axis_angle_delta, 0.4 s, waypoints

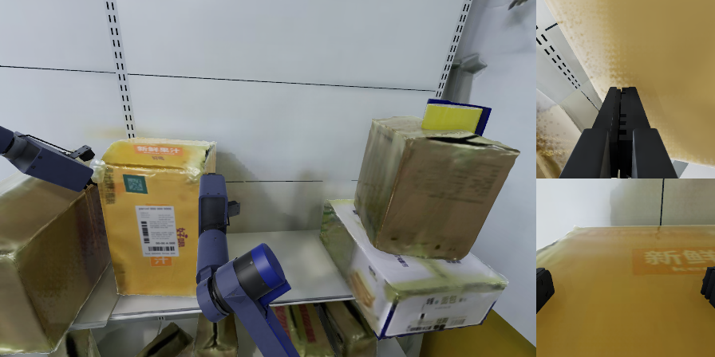R 679 7 268, 100 3 -1, -1 5 -100, 82. L 709 235 287, 51 -54 -67, -73 -69 0, 0. Base. Head -11 24. Camera 162 -11 538, 90 -19 -40, -18 -98 6

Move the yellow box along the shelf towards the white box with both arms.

right position: -0.2 -2.9 1.8; rotation: -0.18 0.02 0.98 2.4
left position: 0.1 -2.9 1.5; rotation: -0.17 -0.28 -0.95 0.9; gripper: 0.2
base: 0.0 0.0 0.2
head: 0.1 0.1
